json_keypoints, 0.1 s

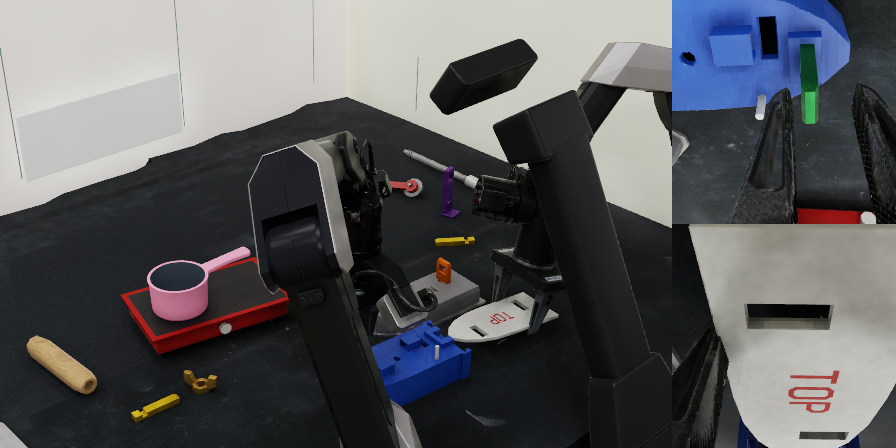R 200 -120 33, 4 24 -97, -99 13 -1, 72. L 229 170 116, 1 -3 -100, 13 99 -2, 28. Camera -491 881 843, 64 -60 -49, -68 -73 0
{"right": {"points": [194.7, -149.5, 149.0, 245.5, -126.3, 33.1, 154.2, -114.0, 32.2]}, "left": {"points": [228.1, 173.1, 236.4, 232.1, 194.0, 115.9, 225.8, 145.9, 117.1]}}

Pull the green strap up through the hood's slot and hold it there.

{"right": {"points": [194.6, -149.5, 148.9, 237.1, -125.3, 33.0, 162.1, -115.3, 32.3]}, "left": {"points": [228.7, 172.9, 228.8, 232.4, 196.1, 108.5, 225.7, 147.0, 109.1]}}
